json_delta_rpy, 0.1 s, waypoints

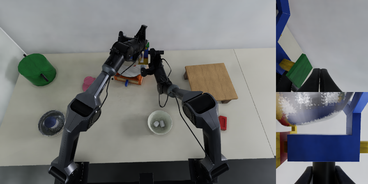R 568 -87 185, 98 21 2, -2 0 100, 20. L 560 -45 276, 73 -44 -52, 44 -29 85, 0. Camera -1 -2 857, 44 0 -90, -2 -100 -1

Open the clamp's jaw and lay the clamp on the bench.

{"right": {"position": {"x": -0.4, "y": 2.9, "z": -2.2}, "rotation": {"roll": -0.1, "pitch": -0.5, "yaw": 0.6}, "grip": 0.00}, "left": {"position": {"x": 2.5, "y": 0.0, "z": -1.3}, "rotation": {"roll": -0.5, "pitch": 0.2, "yaw": -0.3}}}
